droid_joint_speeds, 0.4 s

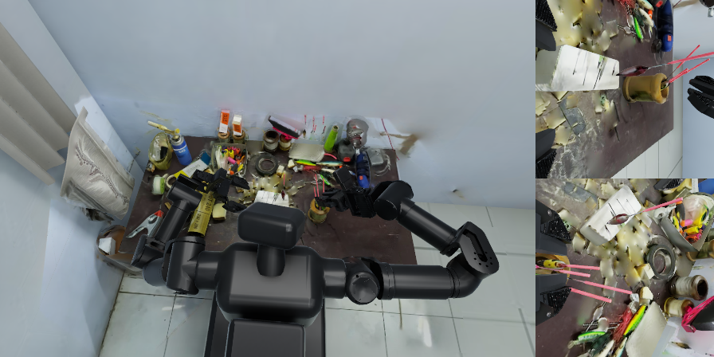R joints 53 -92 -54 -139 -102 44 -15, 380 -189 182, 46 45 -77, 64 -76 -6, 21. L joints -12 38 -13 -106 9 19 -81, 390 108 96, -4 -86 -50, -100 5 0, 82. Camera -181 2 1260, 50 3 -86, 7 -100 1

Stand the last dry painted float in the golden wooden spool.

[-0.09, 0.08, -0.08, -0.03, -0.08, 0.15, 0.01, 0.71, 0.00, 0.00, 0.00, 0.00, 0.00, 0.00, 0.00, 0.00]
